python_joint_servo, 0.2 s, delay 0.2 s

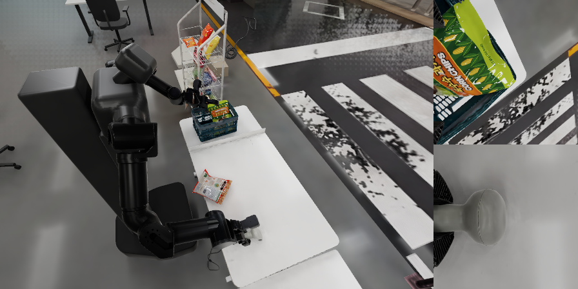R joints 11 -43 0 -86 -48 43 -3, 353 -482 37, 46 -4 -89, -9 -100 0, 29. L joints -9 63 -46 -113 108 -30 46, 480 366 208, 72 19 -67, 62 -61 49, 95. Camera 103 -732 1139, 22 61 -76, 94 -34 0
right.servo_j([0.199, -0.750, 0.007, -1.508, -0.838, 0.744, -0.056])
right.gripper.move(0.029)
left.servo_j([-0.159, 1.106, -0.801, -1.973, 1.893, -0.527, 0.800])
left.gripper.move(0.095)

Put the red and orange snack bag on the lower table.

right.servo_j([0.196, -0.741, 0.010, -1.505, -0.835, 0.741, -0.065])
right.gripper.move(0.062)
